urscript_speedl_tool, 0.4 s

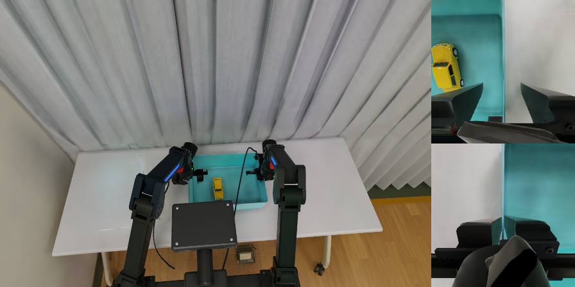R 213 1074 515, -10 99 -4, -99 -10 -6, 3. L -110 1055 492, 10 99 -3, -99 9 -5, 58. Camera 1134, 0 83 56, 100 0 0

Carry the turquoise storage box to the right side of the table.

speedl(in_tool([0.006, -0.007, -0.003, 0.04, 0.02, 0.03]), a=5) # right
rq_move(255) # right
speedl(in_tool([0.004, -0.010, -0.134, 0.00, -0.01, 0.00]), a=5) # left
rq_move(77) # left
